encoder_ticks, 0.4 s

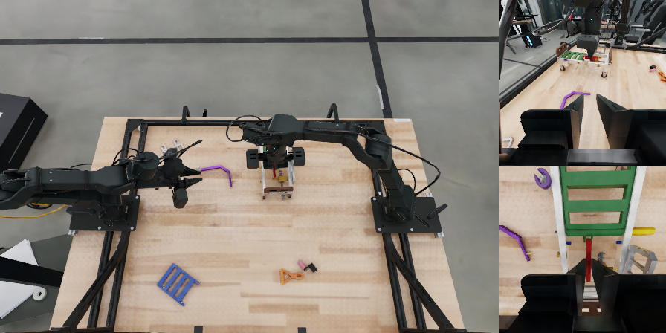R joints -19 125 104 -68 -1 66, 142 -63 80, 0 0 -100, 6 -100 0, 7. L joints 18 47 12 8 1 0, 86 185 127, 26 -85 -46, -95 -30 1, 19. Camera -318 14 1017, 44 1 -90, 1 -100 0
1835,3470,3227,1274,2037,2804,7,2251,2584,2186,2139,2058,2042,19

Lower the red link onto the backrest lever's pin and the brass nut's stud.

1832,3472,3223,1279,2031,2808,0,2251,2584,2186,2139,2058,2042,18
